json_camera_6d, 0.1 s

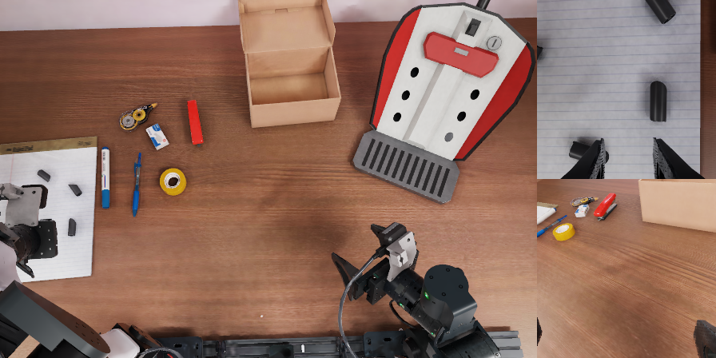R 154 114 776, -60 -54 60, 80 -48 37, 93. L -429 104 859, -8 -2 100, 100 -6 7, 29. Camera 913, 0 -35 -94
{"right": {"position": [0.154, 0.114, 0.776], "rotation": [-0.089, -0.696, -0.713, 0.798, -0.478, 0.367], "gripper": 0.093}, "left": {"position": [-0.429, 0.104, 0.859], "rotation": [-0.057, -0.998, -0.028, 0.996, -0.059, 0.074], "gripper": 0.029}}

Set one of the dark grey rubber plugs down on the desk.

{"right": {"position": [0.154, 0.114, 0.776], "rotation": [-0.089, -0.696, -0.713, 0.798, -0.478, 0.367], "gripper": 0.093}, "left": {"position": [-0.409, 0.109, 0.875], "rotation": [-0.069, -0.997, -0.018, 0.997, -0.069, 0.014], "gripper": 0.028}}
